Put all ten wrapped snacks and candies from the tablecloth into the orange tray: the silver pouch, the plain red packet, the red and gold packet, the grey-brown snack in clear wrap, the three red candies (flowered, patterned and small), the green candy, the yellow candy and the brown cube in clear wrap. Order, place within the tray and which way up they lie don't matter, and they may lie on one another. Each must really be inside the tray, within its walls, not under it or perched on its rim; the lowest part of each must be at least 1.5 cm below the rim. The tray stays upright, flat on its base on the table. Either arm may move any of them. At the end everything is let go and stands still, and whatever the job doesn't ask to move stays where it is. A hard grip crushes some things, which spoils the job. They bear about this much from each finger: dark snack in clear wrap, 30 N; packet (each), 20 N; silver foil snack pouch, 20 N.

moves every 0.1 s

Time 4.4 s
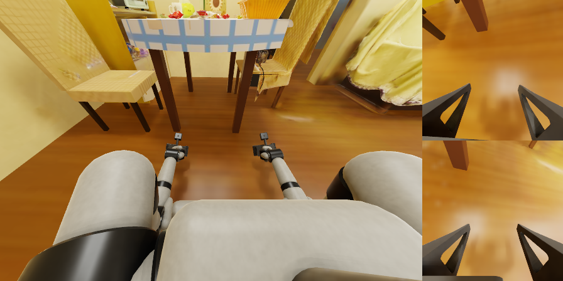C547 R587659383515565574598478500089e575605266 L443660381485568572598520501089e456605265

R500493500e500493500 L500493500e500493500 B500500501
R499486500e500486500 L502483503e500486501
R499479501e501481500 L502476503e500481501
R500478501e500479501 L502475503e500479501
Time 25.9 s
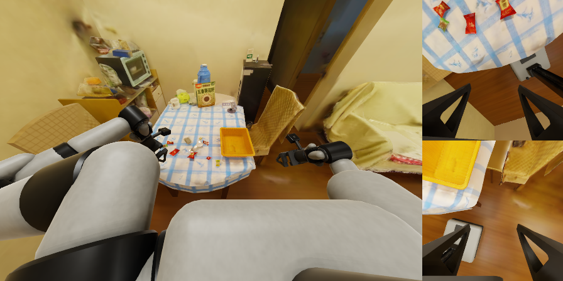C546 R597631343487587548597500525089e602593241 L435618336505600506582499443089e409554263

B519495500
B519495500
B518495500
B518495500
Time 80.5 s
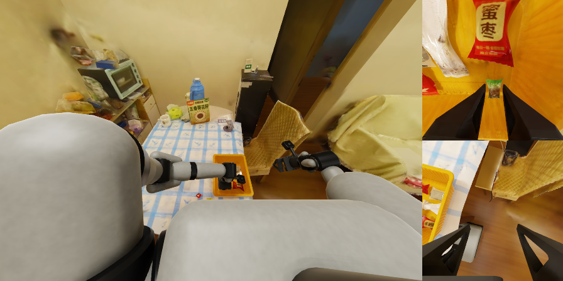C546 R599642342486587548596500527089e603594238 L519674321499600499501499400037e460576291

L500489500500500500511
L499480500
L495462502
L491451501
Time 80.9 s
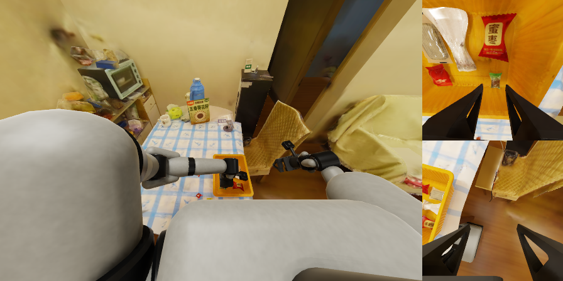C546 R599642342486587548596500527089e603594238 L521663322501600500500500400042e456571292

L473450506500498501500
L455455509
L432479513499497503500
L426498517500496503500
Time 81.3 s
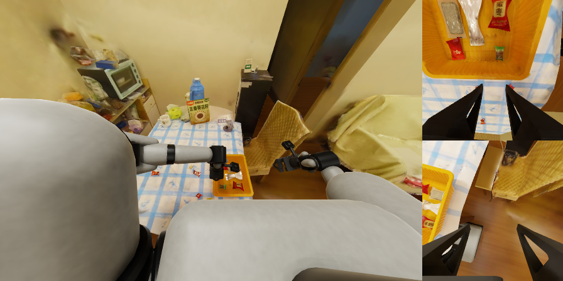C546 R599642342486587548596500527089e603594238 L504649325501600500501500400042e443558291

L424508515500496502500
L426510512499497501500
L425510515500497502500
L424509517500496502500
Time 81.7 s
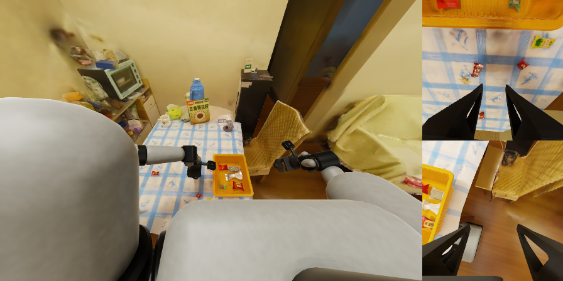C546 R599642342486587548596500527089e603594238 L477655329501600499503499400042e430550283

L426509515500497501500
L426510514500497501500
L426510511499497502500
L428512509499497502500
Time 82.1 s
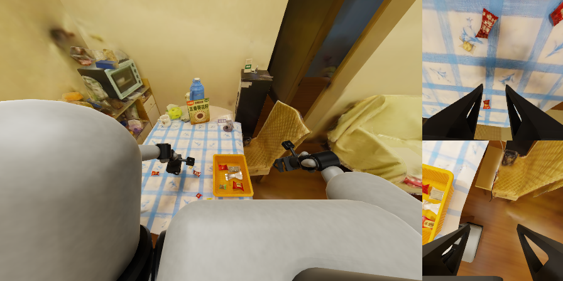C546 R599642342486587548596500527089e603594238 L448658337501600501506501400042e425546278

L429513509499497501500
L430513508498497500500
L434515506498498501500
L440517505
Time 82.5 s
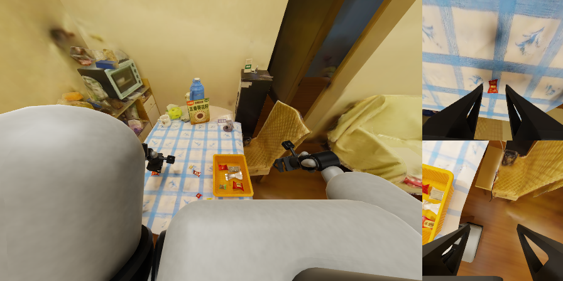C546 R599642342486587548596500527089e603594238 L419663342499600502508502400042e424550277

L464521502
L483522500
L499516498
L504507498
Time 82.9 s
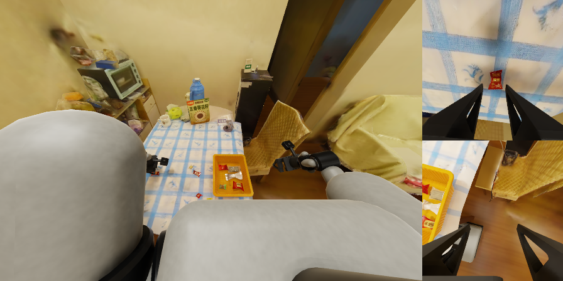C546 R599642342486587548596500527089e603594238 L411669342499600501508501400042e427556279

hold
hold
hold
hold
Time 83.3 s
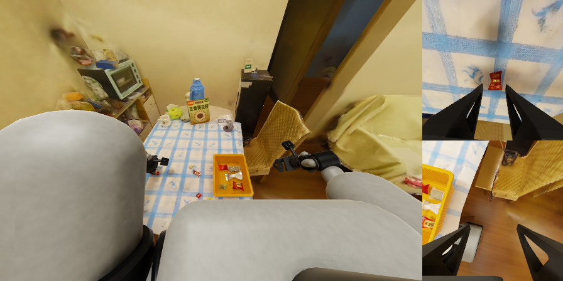C546 R599642342486587548596500527089e603594238 L412669342500600500508500400042e427556279

hold
L499502499500499499514
L498505497500498499514
L498510497499499500507
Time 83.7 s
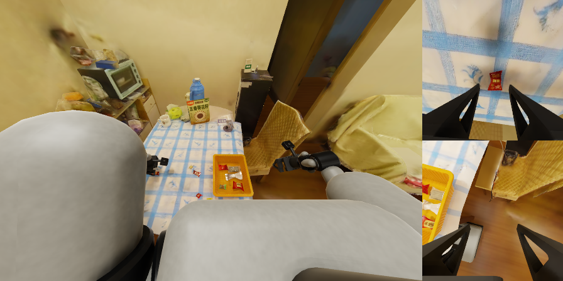C546 R599642342486587548596500527089e603594238 L411670342500600500510500400055e427557280

L499515498
L502514499
L503513498
L502507499
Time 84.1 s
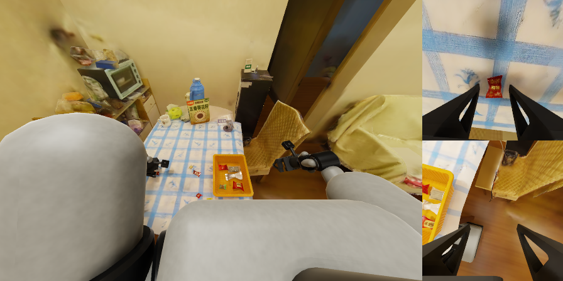C546 R599642342486587548596500527089e603594238 L411675341500600499510499400055e430562281

L501502499
hold
hold
L499500500501500500469
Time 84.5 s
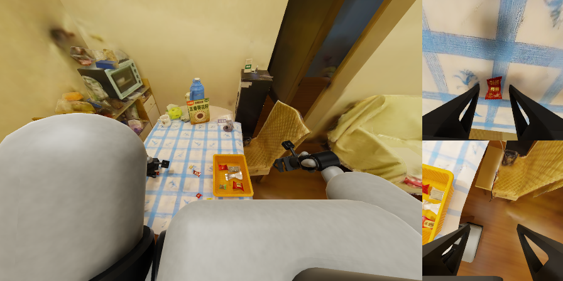C546 R599642342486587548596500527089e603594238 L411675341500600499510499400055e430562281

L499500500501500500469
L499500499500500500483
L500500499
hold
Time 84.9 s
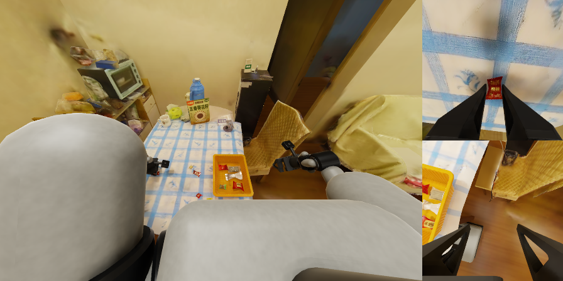C546 R599642342486587548596500527089e603594238 L411675342500600500509500400029e429561281

hold
L500488500500500500507
L500476500
L504460501
L508446504
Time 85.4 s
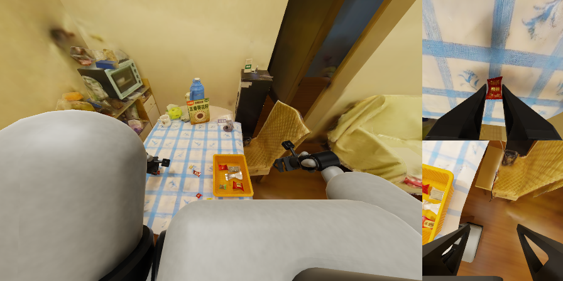C546 R599642342486587548596500527089e603594238 L416667340502600499509499400029e425554278

L530454502
L545467499501501501500
L558478496
L560482495
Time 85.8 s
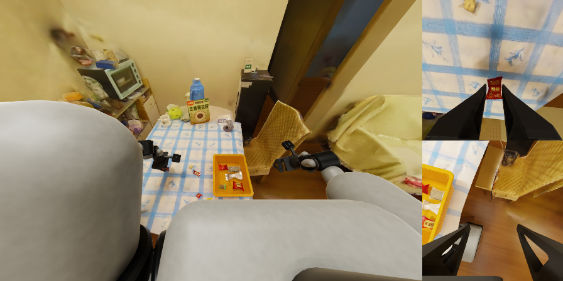C546 R599642342486587548596500527089e603594238 L433656339501600499507499400029e422543276

L558483495501501501500
L561481500
L565482499
L564483497501502500500e511507513
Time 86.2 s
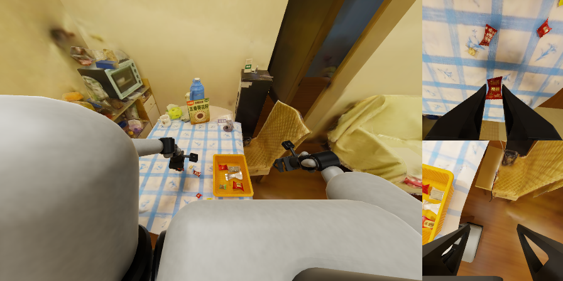C546 R599642342486587548596500527089e603594238 L460649336500600499507499400029e426543280

L564484496e513510515
L565485494500503500500
L566485494
L567484493
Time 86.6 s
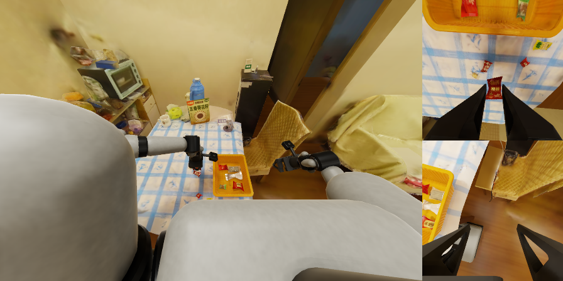C546 R599642342486587548596500527089e603594238 L485644334500600500505500400029e434547287

L566484493500502499500
L567484493500503499500
L566491493
L565498494501502500500
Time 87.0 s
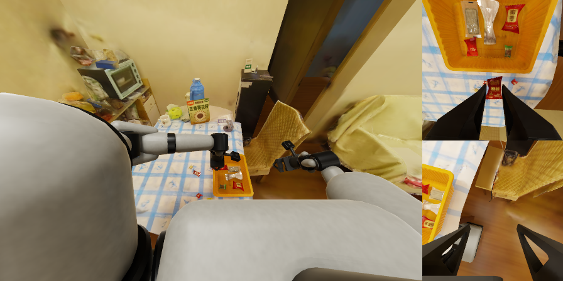C546 R599642342486587548596500527089e603594238 L511639332500600500503500400029e447554295

L542526496501502500500
L523551496
L503561495
L502556494
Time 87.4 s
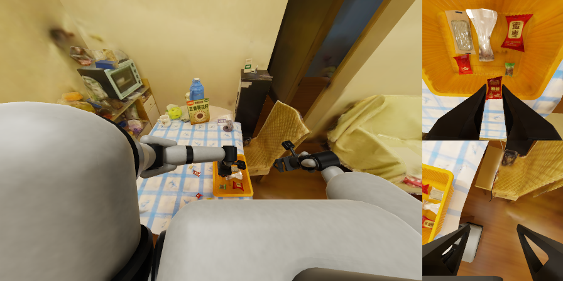C546 R599642342486587548596500527089e603594238 L518659331500600500502500400029e457566296

L505538498
L504527498
L503513501
L502503501
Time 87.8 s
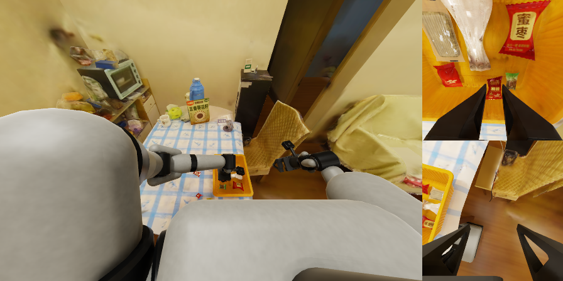C546 R599642342486587548596500527089e603594238 L519669330500600499501499400029e461572294

L502498502
L502498502
L501498502
L502498503
L501499502
L501499501
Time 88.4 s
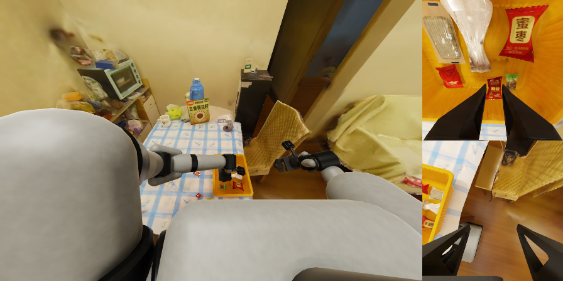C546 R599642342486587548596500527089e603594238 L520669330500600499501499400029e461572294

hold
hold
L499498501500500500518
L499497501500500500518
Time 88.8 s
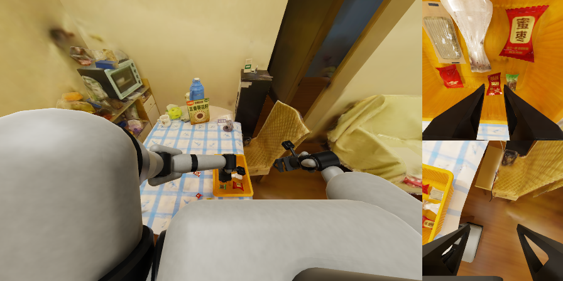C546 R599642342486587548596500527089e603594238 L520668330500600500501500400035e461572294

L496489498499501500511
L494481495
L485464493500508501500
L476455487499515502500
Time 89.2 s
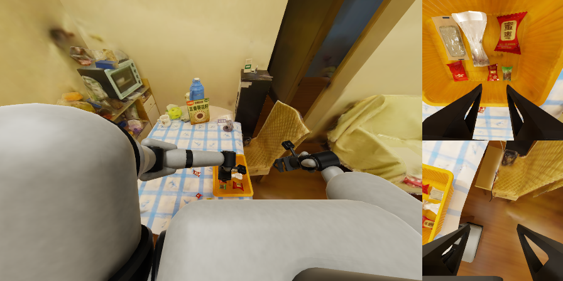C546 R599642342486587548596500527089e603594238 L519660329502600500495501400046e457567295

L459460481499518502500
L446468477501520501500
L436498468499520502500
L436520469499519502500
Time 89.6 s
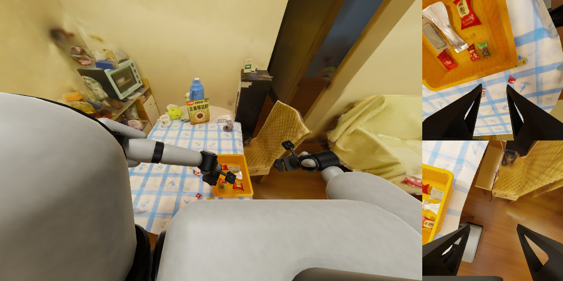C546 R599642342486587548596500527089e603594238 L500651316502600500461500408046e439547290

L447536475500518502500
L458544479500517502500
L475537489500509501500
L487530489
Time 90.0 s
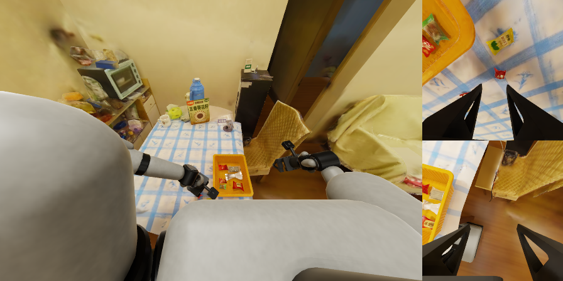C546 R599642342486587548596500527089e603594238 L485666310499600501445500416046e435548286

L497516491
L502505494
L502500498
hold
L502499499
hold
L502502497500500499507
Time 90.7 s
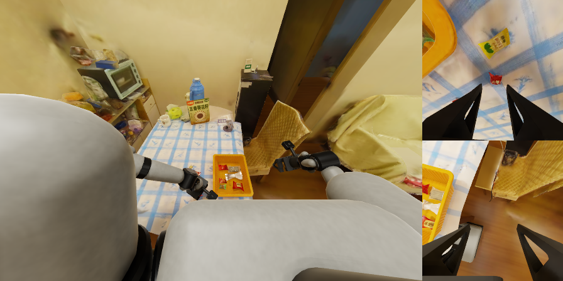C546 R599642342486587548596500527089e603594238 L484669309499600500445500416047e435551286

L503504495501499499507
L502510495
L500515495
L499515498
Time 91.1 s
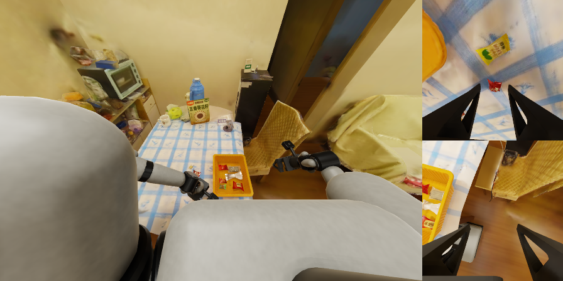C546 R599642342486587548596500527089e603594238 L486672307500600501445501416052e436554285

L498512499
L501506500
L501502501
L501500502
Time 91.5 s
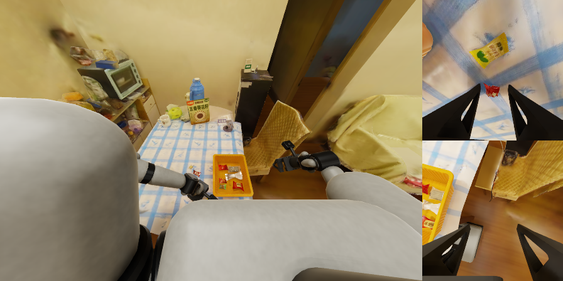C546 R599642342486587548596500527089e603594238 L485676306500600500445500416052e436556285

hold
L500500502
hold
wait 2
L500499500500500500469
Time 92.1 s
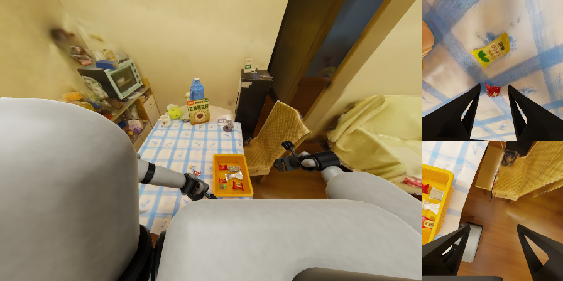C546 R599642342486587548596500527089e603594238 L485676306500600500446500416045e436556285

L500499500500500500469
L499499500500500500482
L500499500500500500495
L500499500500500500495
L500499500500500500495
L502488503500500500507
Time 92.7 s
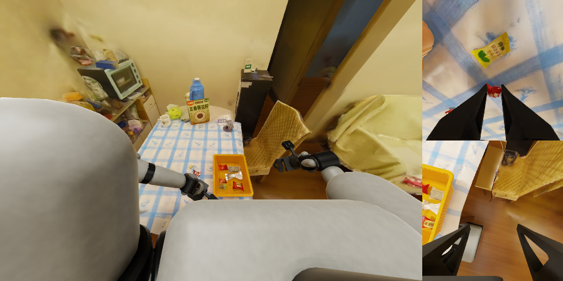C546 R599642342486587548596500527089e603594238 L486675306500600500445500416026e436555285

L505477506
L509461510500497500500
L506451514500493502500
L516449523500492501500
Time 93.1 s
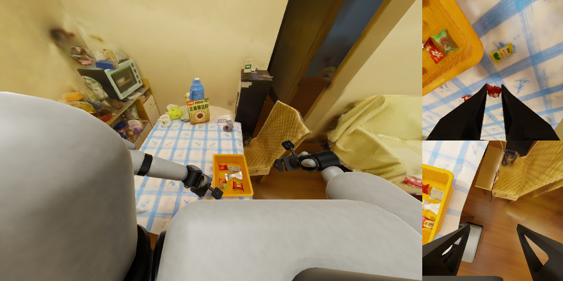C546 R599642342486587548596500527089e603594238 L490663309501600499448500414026e435549286

L525451533500492501500
L534464539500492501500
L545475539500493500500
L547482540500493500500
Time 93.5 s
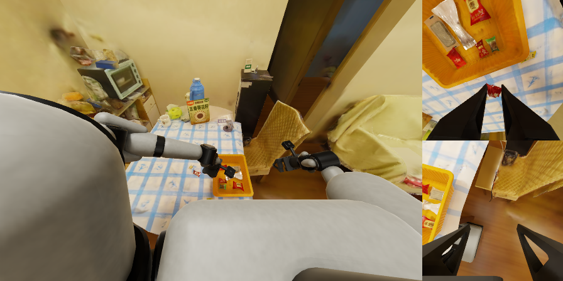C546 R599642342486587548596500527089e603594238 L505646328500600501460501408026e443546294

L546485538499492500500
L539510530499492500500
L532535520498493500500
L515553503497494501500
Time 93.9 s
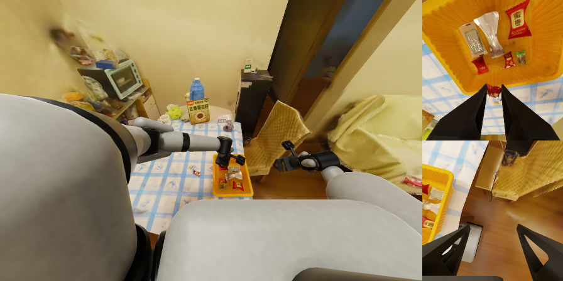C546 R599642342486587548596500527089e603594238 L518652341499600501472501404026e457555300

L507555494497495500500
L506541495
L504529496
L504513499
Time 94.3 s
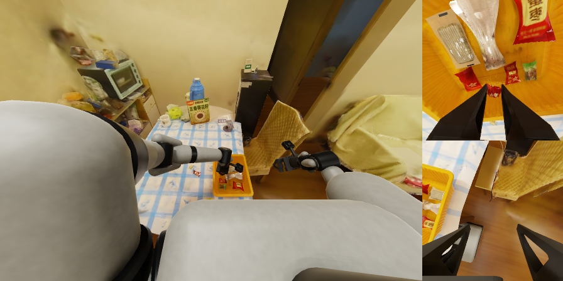C546 R599642342486587548596500527089e603594238 L518668340499600498475498403026e463565298

L504503501
L503499500
hold
hold
hold
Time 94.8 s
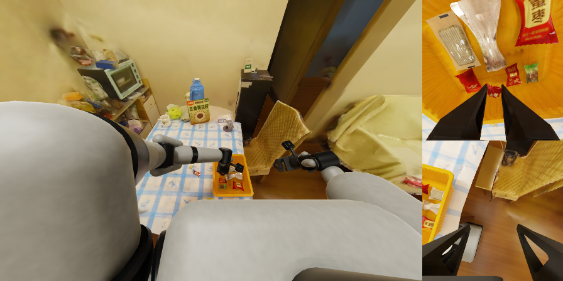C546 R599642342486587548596500527089e603594238 L519668340500600499475499403026e464566298

L500499500501500500518
L500498500500500500518
L500491499500501500511
L499484499
